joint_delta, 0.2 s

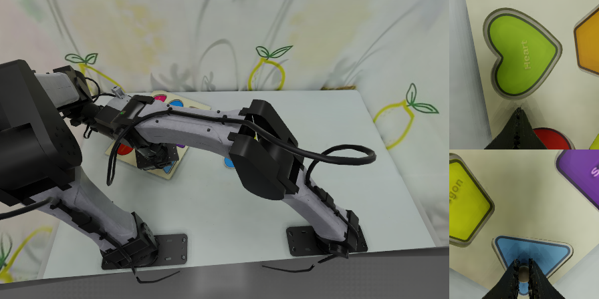R joints 64 139 121 -68 7 51, 232 199 24, 14 0 -99, 21 -98 3, 10. L joints 24 106 66 -41 18 56, 344 324 23, 26 -22 -94, -57 -82 4, 0. Camera -29 58 578, 47 -6 -88, -6 -100 4

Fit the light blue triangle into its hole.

R499500499501495501490 L497506493522489500500
